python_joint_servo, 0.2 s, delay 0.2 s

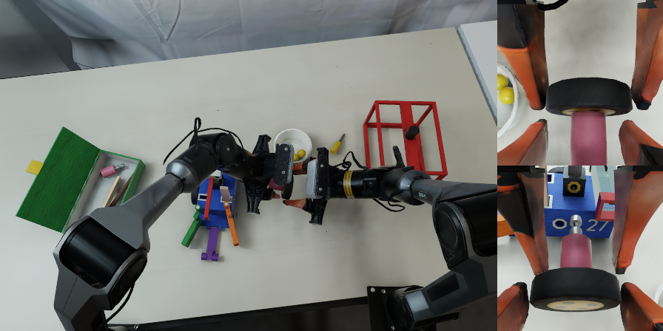R joints 5 101 -31 -84 -51 25, 274 -102 90, 27 79 -54, 96 -27 8, 57. L joints -33 116 -81 -38 47 91, 284 -70 96, -3 -51 -86, -95 27 -13, 46. Camera 9 -5 867, 39 -1 -92, -12 -99 -4
right.servo_j([0.090, 1.759, -0.547, -1.466, -0.891, 0.435])
right.gripper.move(0.057)
left.servo_j([-0.567, 2.017, -1.413, -0.661, 0.812, 1.596])
left.gripper.move(0.046)

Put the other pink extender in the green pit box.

right.gripper.move(0.016)
left.servo_j([-0.565, 2.018, -1.405, -0.662, 0.812, 1.606])
left.gripper.move(0.045)
